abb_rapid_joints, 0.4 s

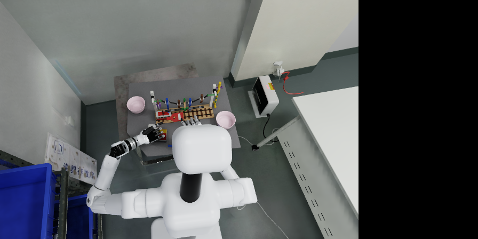R joints -12 -12 23 -108 102 3 -48, 391 -14 233, 66 75 5, -31 22 92, 10, tips -38 133 187, -45 164 207, -50 121 152, -70 125 143, -91 131 136. L joints -20 39 -4 -124 131 45 38, 391 91 214, 40 -78 48, 48 -27 -84, 19, tips 22 101 201, 22 157 213, 33 118 159, 55 122 155, 77 127 151. Camera -101 28 1124, 48 -3 -88, -11 -99 -2
T_ROB_R: MoveAbsJ [-11.6,-12.4,23.0,-107.8,102.2,3.5,-48.5], vmax, fine, tool0;
T_ROB_R: g_MoveTo 10.3;
T_ROB_R: Set_thumb [-38.0,132.6,186.7];
T_ROB_R: Set_index [-45.4,163.8,206.5];
T_ROB_R: Set_middle [-50.0,121.5,152.0];
T_ROB_R: Set_ring [-70.2,125.0,143.2];
T_ROB_R: Set_little [-91.0,130.6,136.0];
T_ROB_L: MoveAbsJ [-19.5,38.9,-3.8,-124.1,130.9,45.0,38.1], vmax, fine, tool0;
T_ROB_L: g_MoveTo 19.0;
T_ROB_L: Set_thumb [21.7,100.8,201.3];
T_ROB_L: Set_index [22.3,156.5,212.8];
T_ROB_L: Set_middle [33.1,118.2,159.3];
T_ROB_L: Set_ring [54.8,121.8,154.6];
T_ROB_L: Set_little [76.7,126.7,150.9];

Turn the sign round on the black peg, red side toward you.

T_ROB_R: MoveAbsJ [-12.8,-11.1,23.5,-105.5,108.5,7.9,-51.9], vmax, fine, tool0;
T_ROB_R: g_MoveTo 0.0;
T_ROB_R: Set_thumb [-38.1,132.5,186.7];
T_ROB_L: MoveAbsJ [-24.4,40.0,-9.8,-125.3,137.8,37.3,45.0], vmax, fine, tool0;
T_ROB_L: g_MoveTo 25.2;
T_ROB_L: Set_thumb [21.7,101.5,201.2];
T_ROB_L: Set_index [22.3,155.9,212.7];
